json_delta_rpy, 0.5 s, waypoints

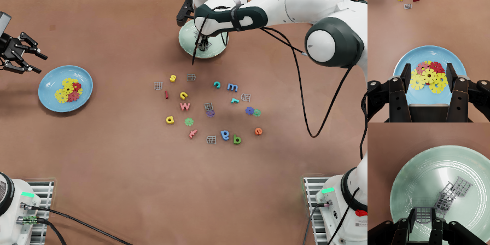R 599 -102 34, 0 0 -100, 92 -40 0, 31. L 429 456 163, -17 -77 -61, -98 22 0, 53. Camera -214 -5 1083, 42 -1 -91, -2 -100 0

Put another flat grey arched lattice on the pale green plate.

{"right": {"position": {"x": 9.3, "y": 3.8, "z": -5.1}, "rotation": {"roll": 0.1, "pitch": -0.3, "yaw": 2.3}, "grip": 0.51}, "left": {"position": {"x": -0.1, "y": 0.0, "z": 0.0}, "rotation": {"roll": 0.0, "pitch": 0.1, "yaw": 0.0}}}
